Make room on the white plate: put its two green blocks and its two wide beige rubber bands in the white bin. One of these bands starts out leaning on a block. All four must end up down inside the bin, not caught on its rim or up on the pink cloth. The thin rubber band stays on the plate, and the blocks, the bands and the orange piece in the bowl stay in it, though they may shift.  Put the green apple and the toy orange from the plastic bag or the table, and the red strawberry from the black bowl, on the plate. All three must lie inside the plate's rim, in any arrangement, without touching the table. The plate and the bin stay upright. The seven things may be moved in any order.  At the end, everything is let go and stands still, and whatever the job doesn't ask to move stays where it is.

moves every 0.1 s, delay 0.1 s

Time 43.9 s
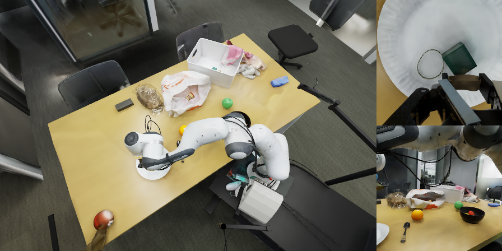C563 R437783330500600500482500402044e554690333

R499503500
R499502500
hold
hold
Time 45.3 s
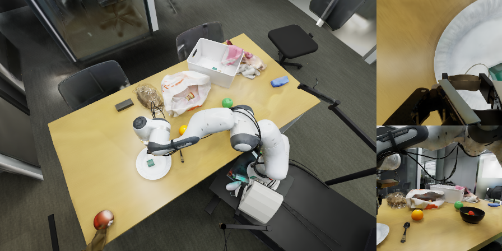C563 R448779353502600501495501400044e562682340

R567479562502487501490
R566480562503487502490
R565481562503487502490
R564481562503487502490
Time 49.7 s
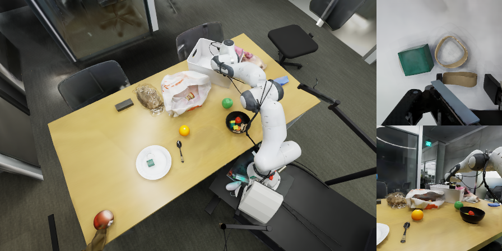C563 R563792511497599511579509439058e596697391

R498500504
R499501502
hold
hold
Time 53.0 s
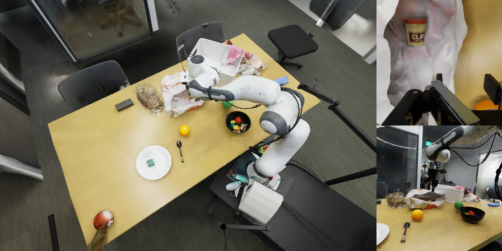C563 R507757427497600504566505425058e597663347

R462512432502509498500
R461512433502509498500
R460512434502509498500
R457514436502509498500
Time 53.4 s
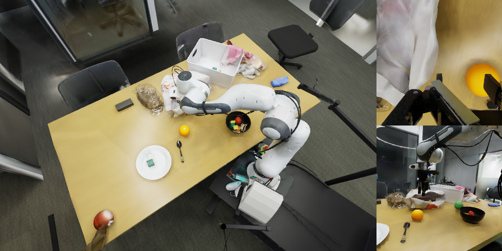C563 R493761403498600503561504421058e594663343

R454516437502509499500
R452518438502509499500
R450517440501509499500
R447516441501509499500
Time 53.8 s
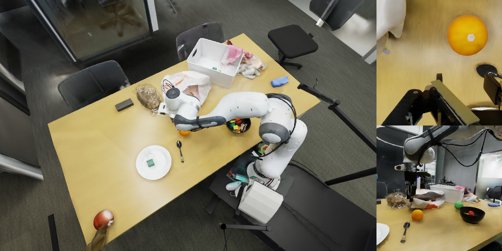C563 R480766380498600502556502417058e589664340

R445516442501509499500
R443516441501509499500
R443517441501509498500
R442517440501509498500
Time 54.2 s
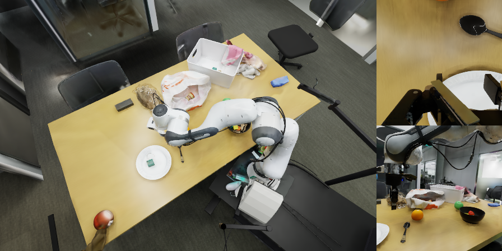C563 R465771358498600500551501414058e579669339

R446516444502509497500
R449515448502509497500
R457512459502508497500
R464510468502507497500
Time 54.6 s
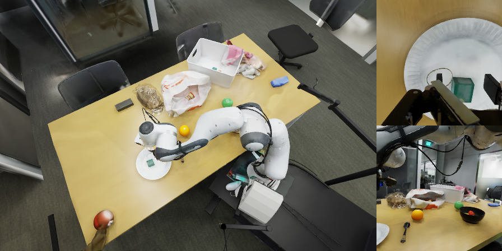C563 R452776339497600498547500411058e568676337

R474506482502506496500
R482503493503505496500
R490501502504504497500
R495499506504504497500
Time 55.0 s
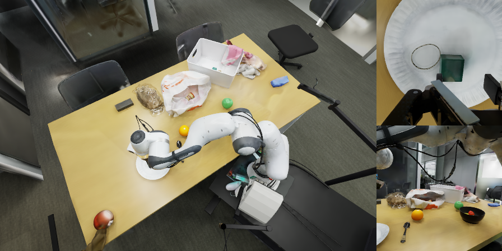C563 R442779327498600496543498410058e560683335

R499498508504503497500
R501498508504503497500
R501498508504503497500
R502498507504503497500
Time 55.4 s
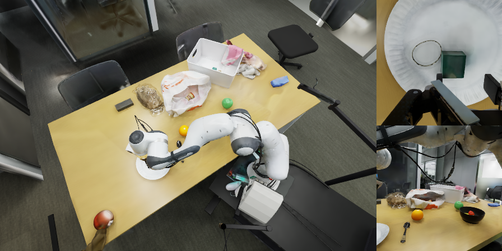C563 R441779327498600497543498410058e559684335

R501499506503502498500
R500499504502501498500
R500500502
hold
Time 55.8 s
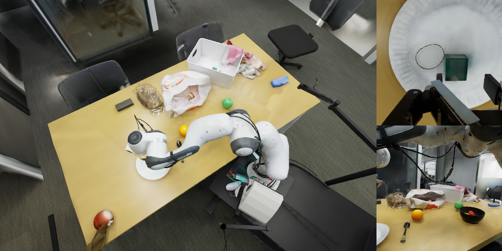C563 R442778329500600499541499409058e558685335

hold
hold
R500511501
R500522502
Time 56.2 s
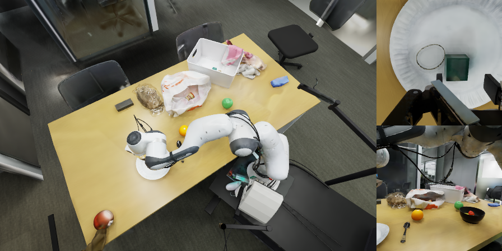C563 R441779329501600500541500409058e558686334

R499531502
R498537501
R496533500
R497527499500500503500
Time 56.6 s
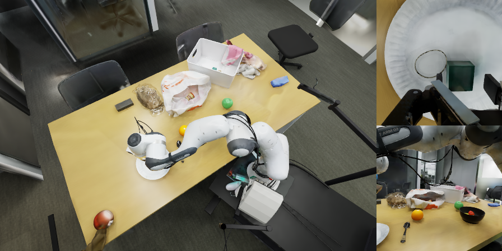C563 R442787330503600500541499409058e556688335

R498520499500500504500
R499515499500500504500
R500509499500500503500
R500505499
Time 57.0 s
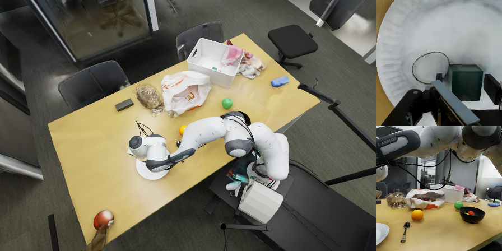C563 R441793330503600500541499409058e554691335

R499503499500500503460
R499502499500500503460
R499502499500500503460
R499502499500500503460
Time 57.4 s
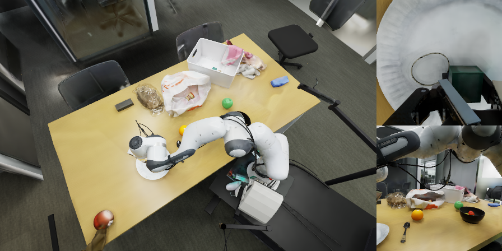C563 R441794330503600500541499409041e554691335

R501502499500500502462
R502502500500500502463
R503501500500500501463
R503501500
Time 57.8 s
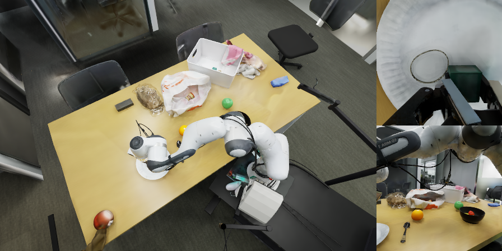C563 R440794330500600500541500409037e554690335

R503501500
R503501500
R503501500
R503492500
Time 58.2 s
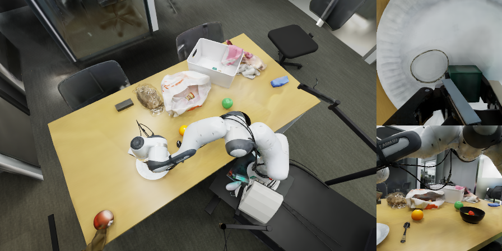C563 R440794330499600500541500409037e554690335

R503484500
R503474500
R503465500
R503464500
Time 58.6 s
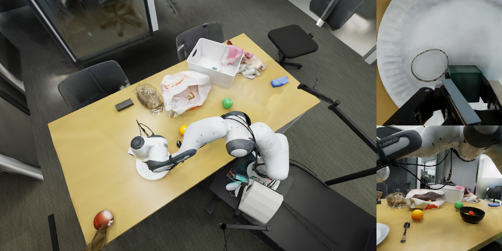C563 R440793330499600500541501409037e555689335

R504467499
R503476498
R503483497
R502488496498500498490
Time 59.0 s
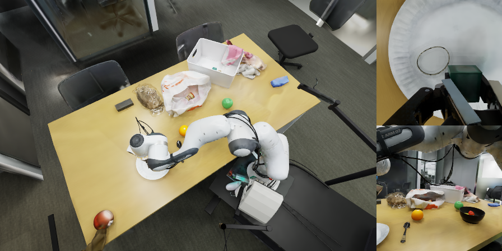C563 R441786331498600502540502409037e557686334

R502490496498500498490
R502490496498500498490
R502490496498500498490
R501490496
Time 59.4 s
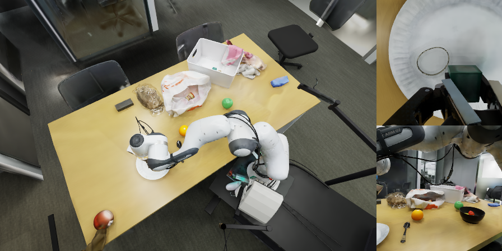C563 R441785330499600502540502408037e557686334

R500491497
R499494499
R498498500
R499501501
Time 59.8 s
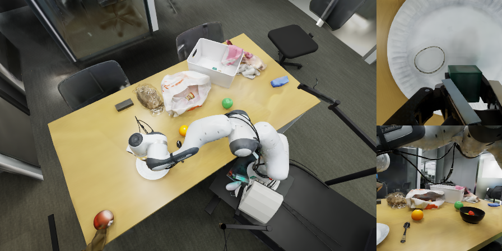C563 R441782329500600501540501408037e558686334

R499502501
R499503500
R499503500
R499503499
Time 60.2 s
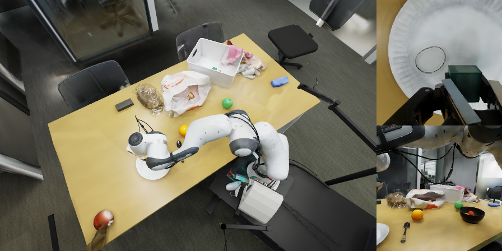C563 R441782330500600500540500408037e558686334

R499503499
R499503500
R498502500
R498501500
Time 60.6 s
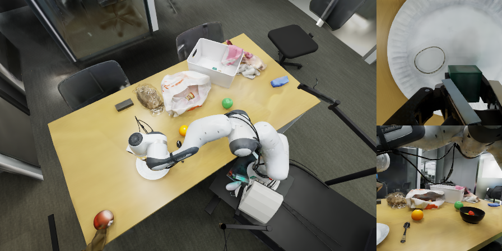C563 R442783329500600500540500409037e558686334

R498500500
R498499500
R498499500
R498500500
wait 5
R506497510
R513494519501499501490
R527489539502497502490
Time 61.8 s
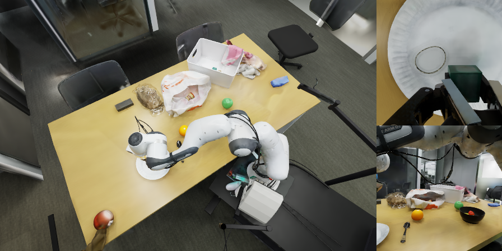C563 R441783330500600500541500409037e558686335

R541484554502496502490
R554479565503495503490
R562476569503494503490
R567475569504494504490
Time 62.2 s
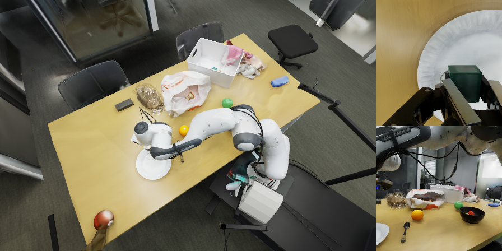C563 R448780347499600501544502410037e564681339

R569476567504494504490
R569477565505494504490
R568478564504494504490
R567478564504494504490
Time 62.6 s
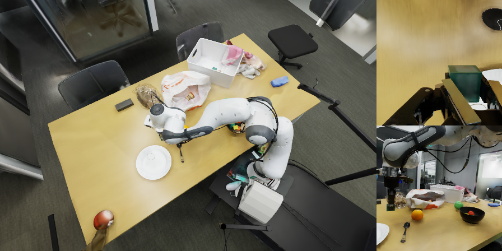C563 R463773369495600504550505413037e577671342

R565479564504494504490
R564479564504494505490
R562479563504494505490
R561479562504494505490
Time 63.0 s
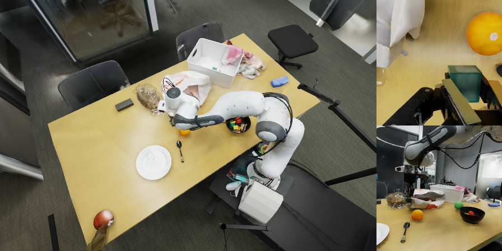C563 R479767392492600506555509417037e589665342

R560479562504494505490
R558479561504494505490
R557479561504494504490
R556480561504494504490
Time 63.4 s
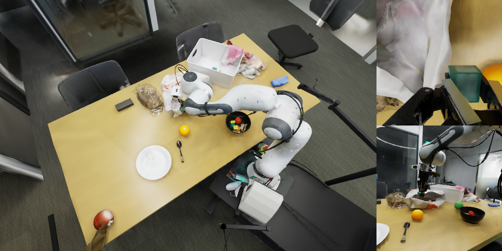C563 R495761414488599509559514421037e597662342

R555480562504494505490
R553480562504494505490
R552479563504494505490
R550478564504494504490
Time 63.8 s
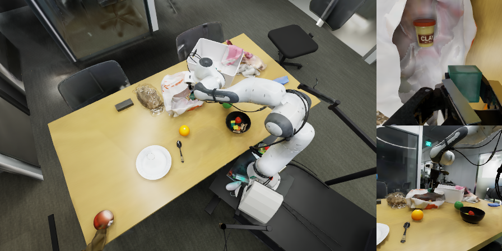C563 R512756435485598511563518425037e602661344

R548478565504494504490
R547478566503494504490
R546480567502494503490
R546482568502494503490
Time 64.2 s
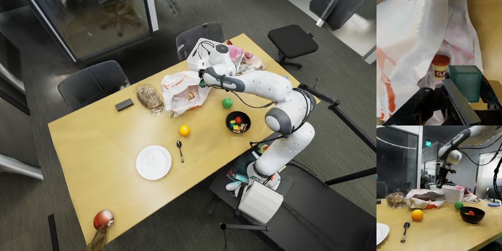C563 R527749455479597515566525429037e604662347

R545483570502493503490
R544483570501493502490
R544483571501493502490
R542487573501493502490
